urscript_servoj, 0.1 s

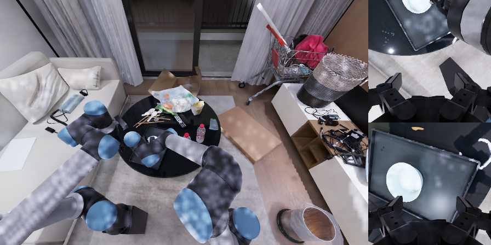R joints -132 -65 97 -134 -102 134, 383 213 154, 30 1 -95, -95 -5 -30, 85. L joints -205 -116 116 -88 -90 18, 325 328 309, -4 1 -100, -68 -73 2, 85. Camera -49 -62 1000, 62 3 -78, 4 -100 -1
servoj([-2.3064, -1.1313, 1.6922, -2.3441, -1.7874, 2.3369]) # right
rq_move(1) # right
servoj([-3.5737, -2.0167, 2.0272, -1.5363, -1.5762, 0.3175]) # left
rq_move(0) # left

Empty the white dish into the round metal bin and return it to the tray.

servoj([-2.3048, -1.1418, 1.6968, -2.3471, -1.7868, 2.3399]) # right
rq_move(0) # right
